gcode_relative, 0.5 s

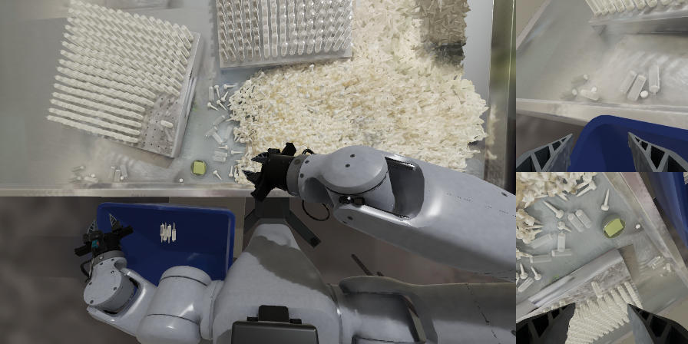R 287 54 282, 10 70 -71, -74 53 42, 35. L 107 570 156, 57 62 -54, 33 -77 -54, 40. Camera 293 1 713, -5 8 -100, -1 -100 -7

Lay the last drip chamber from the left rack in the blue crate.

T1 G91 G1 X0.0 Y0.0 Z0.0 A0.0 B0.0 C0.0 S36.5
T2 G91 G1 X133.2 Y-51.0 Z-26.0 A-9.2 B-13.4 C-17.7 S40.1
